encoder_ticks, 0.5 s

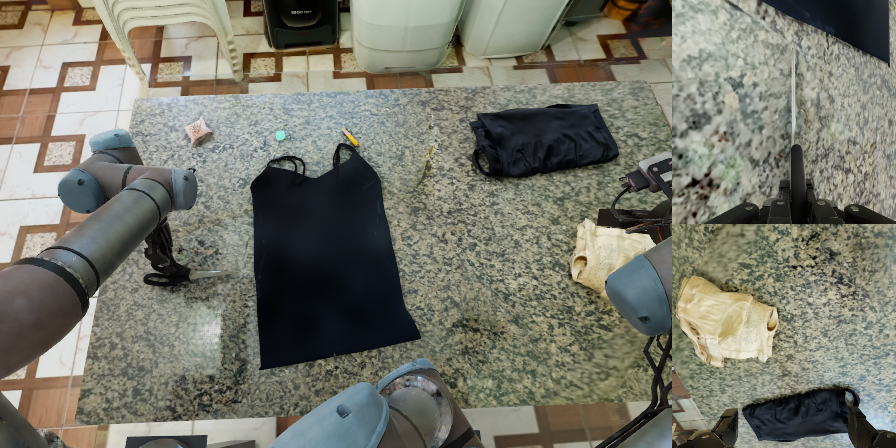R joints 28 -111 114 -116 -74 -47, 387 -561 356, 42 -20 -88, 22 97 -12, 86. L joints 84 -65 103 -95 -103 -101, 434 311 48, -55 -17 -82, -81 -13 58, 13. Camera 99 -66 1000, 41 -1 -91, -2 -100 0
2371,784,3345,730,1204,1518,86,3007,1307,3223,969,872,894,13

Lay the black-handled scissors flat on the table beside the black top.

2371,784,3345,730,1204,1518,86,3011,1333,3195,1004,866,903,0
